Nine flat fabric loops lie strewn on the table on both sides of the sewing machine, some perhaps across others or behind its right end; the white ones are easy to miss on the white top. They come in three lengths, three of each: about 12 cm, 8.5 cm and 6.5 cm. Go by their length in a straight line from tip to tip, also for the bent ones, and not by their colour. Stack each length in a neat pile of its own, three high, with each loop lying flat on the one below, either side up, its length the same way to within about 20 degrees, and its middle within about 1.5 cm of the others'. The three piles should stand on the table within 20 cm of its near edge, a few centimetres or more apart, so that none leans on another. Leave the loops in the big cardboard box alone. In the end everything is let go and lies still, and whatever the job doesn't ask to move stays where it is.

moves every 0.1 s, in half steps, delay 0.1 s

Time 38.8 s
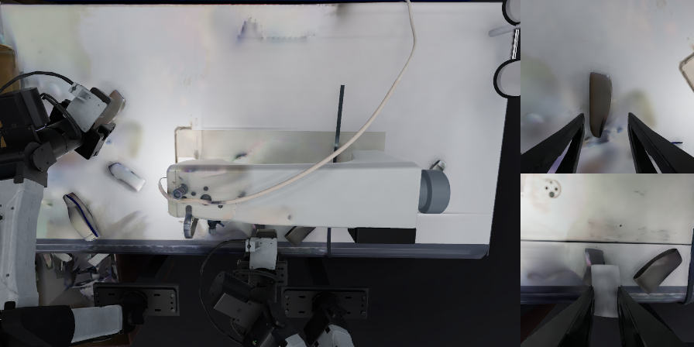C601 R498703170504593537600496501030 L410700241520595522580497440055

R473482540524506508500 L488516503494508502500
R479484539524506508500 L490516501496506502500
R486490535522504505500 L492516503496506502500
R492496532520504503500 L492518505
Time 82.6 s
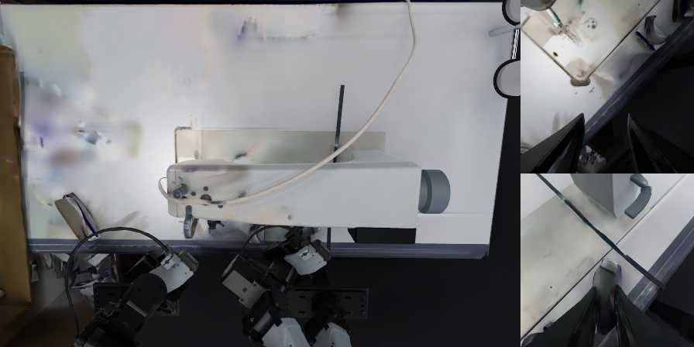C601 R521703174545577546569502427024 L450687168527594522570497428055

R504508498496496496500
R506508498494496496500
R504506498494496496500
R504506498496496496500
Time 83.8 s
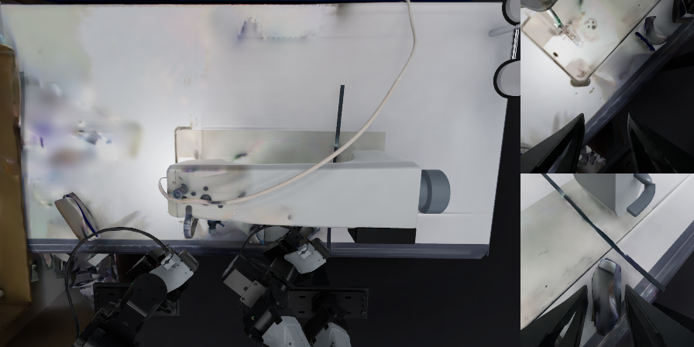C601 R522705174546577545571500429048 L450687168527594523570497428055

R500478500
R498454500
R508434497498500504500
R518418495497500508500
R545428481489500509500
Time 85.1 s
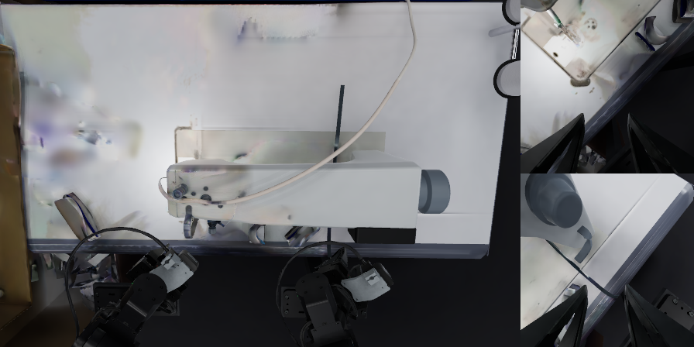C601 R544687167539585535564502423048 L450687168527594523570497428055

R516498475487484511500
R505498482491482511500
R499498488495482512500
R495500492497484510500
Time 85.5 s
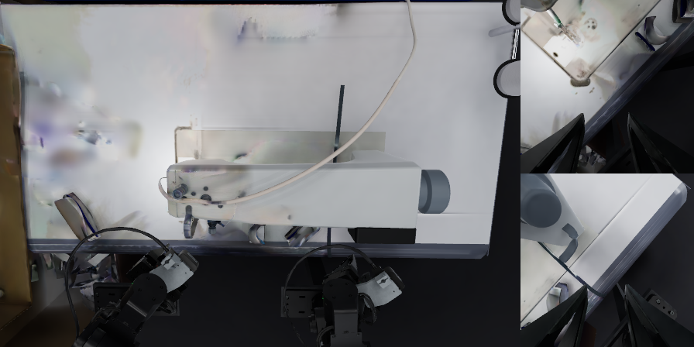C601 R549687163537588530566498425048 L451687168527594523570497428055

R494498494499486510500
R496498496499488510500
R498498496499490510500
R498498498501488510500
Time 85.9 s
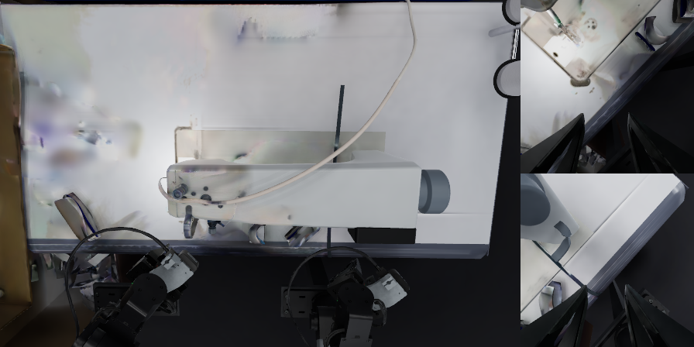C601 R552687161536589528567497426048 L451687168527594523570497428055

R492496501503488510500
R488496505505488508500
R483496509505488508500
R483496511507490509500
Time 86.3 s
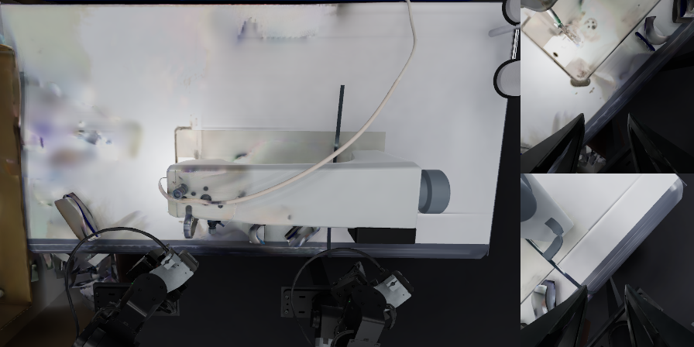C601 R553687159534590526568495427048 L451687168527594523570497428055

R485494509507492509500
R485494509507494509500
R489494509508496507500
R491496507506496504500
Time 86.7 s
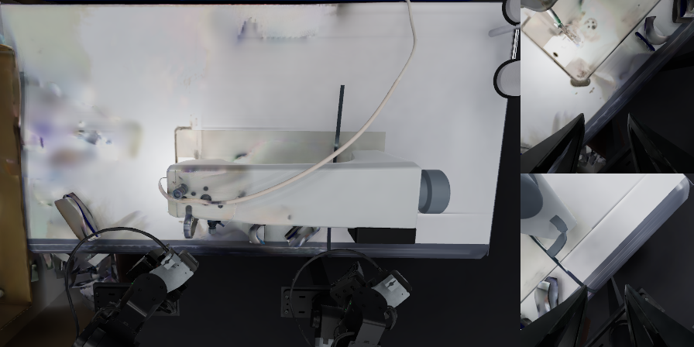C601 R552687159531591528570498428048 L451687168527594523570497428055

R495494508
R498496506
R500496504
R502496504
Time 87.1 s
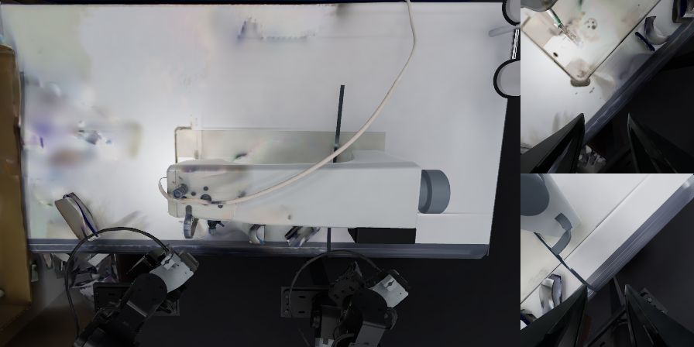C601 R551687160529591529571500429048 L451687168527594523570497428055

R502496504
R502496504
R502496504
R502496504
R502496504
R502496504
R502496504
R502496504
R502496504
R502496502
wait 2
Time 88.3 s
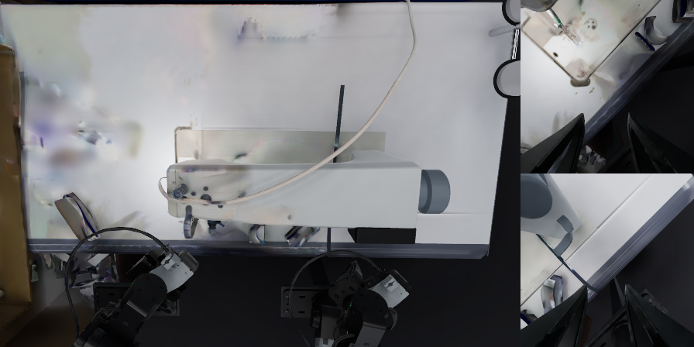C601 R551687160529591530571500429049 L451687168527594523570497428055

hold
hold
hold
hold
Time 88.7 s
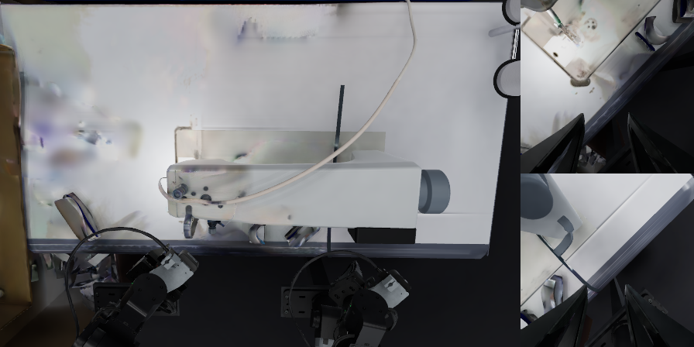C601 R551687160530591530571500429049 L451687168527594523570497428055

hold
hold
hold
hold
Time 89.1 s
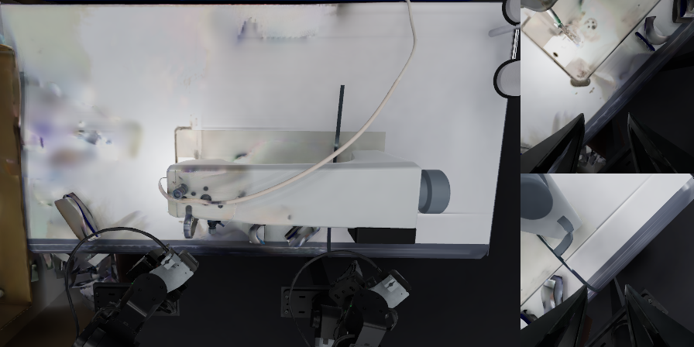C601 R551687160530591530571500429049 L451687168527594523570497428055

hold
hold
hold
hold
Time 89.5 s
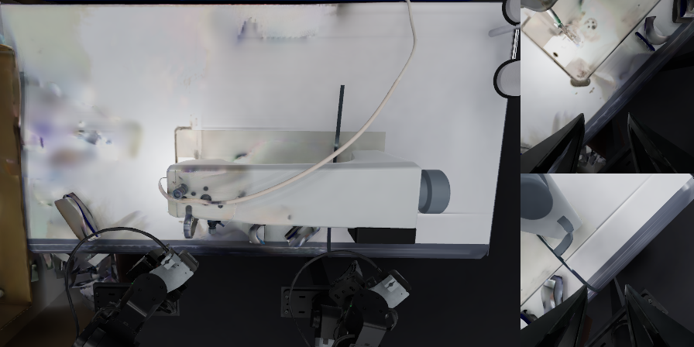C601 R551687160530591530571500429049 L451687168527594523570497428055

done
